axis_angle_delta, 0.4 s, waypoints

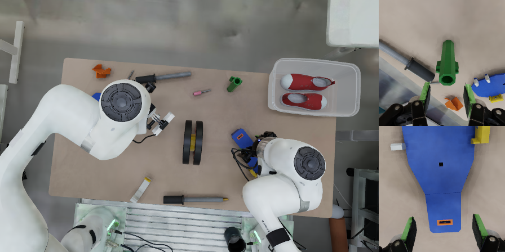R 432 -227 69, 7 6 -100, -69 72 0, 77. L 558 193 157, 16 20 -97, -78 63 0, 47. Camera 448 11 819, 5 0 -100, 8 -100 0

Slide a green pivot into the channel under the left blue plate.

right position: 0.3 0.3 -3.9; gripper: 7.6
left position: 0.6 0.7 -3.4; rotation: 0.00 0.98 -0.19 0.1; gripper: 4.6
